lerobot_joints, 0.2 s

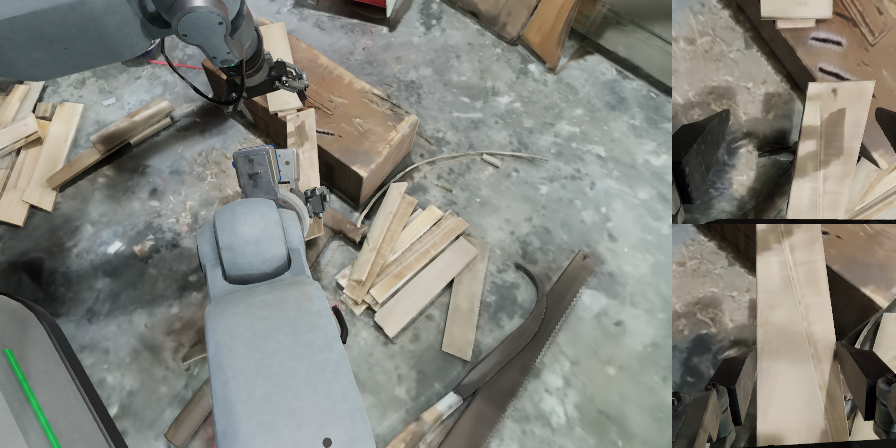R joints -15 59 -61 91 57 -33 20, 479 37 166, 46 39 -80, 79 -59 17, 53. L joints 37 -70 0 -83 -110 1 -84, 536 173 194, 25 3 -97, 86 -46 21, 90. Camera 310 -242 793, 26 30 -92, 77 -64 0
{"right_j1.pos": -14.7, "right_j2.pos": 59.2, "right_j3.pos": -61.4, "right_j4.pos": 90.8, "right_j5.pos": 56.6, "right_j6.pos": -32.8, "right_j7.pos": 19.5, "right_grip.pos": 52, "left_j1.pos": 36.9, "left_j2.pos": -70.4, "left_j3.pos": 0.3, "left_j4.pos": -83.1, "left_j5.pos": -110.1, "left_j6.pos": 1.1, "left_j7.pos": -84.0, "left_grip.pos": 88}

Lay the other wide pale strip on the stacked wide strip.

{"right_j1.pos": -8.6, "right_j2.pos": 62.9, "right_j3.pos": -66.1, "right_j4.pos": 88.3, "right_j5.pos": 54.9, "right_j6.pos": -33.4, "right_j7.pos": 13.6, "right_grip.pos": 12, "left_j1.pos": 36.9, "left_j2.pos": -70.4, "left_j3.pos": 0.3, "left_j4.pos": -83.1, "left_j5.pos": -110.1, "left_j6.pos": 1.1, "left_j7.pos": -84.0, "left_grip.pos": 89}
